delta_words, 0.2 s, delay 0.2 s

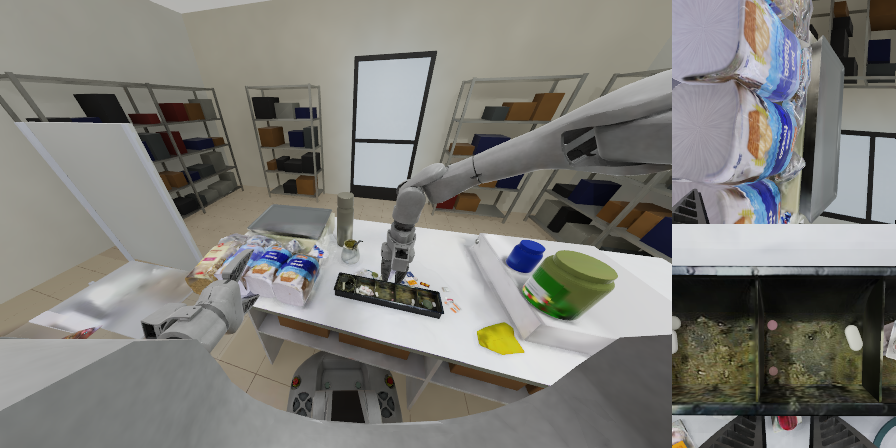R 192 545 458, -1 100 0, -97 -1 25, 28. L -227 381 347, 1 36 93, -1 -93 36, 119. Base. Camera 568, -1 54 84, 100 1 0

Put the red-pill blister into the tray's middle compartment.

R down 3 tipaway 0 open 2 L right 0 B500500500
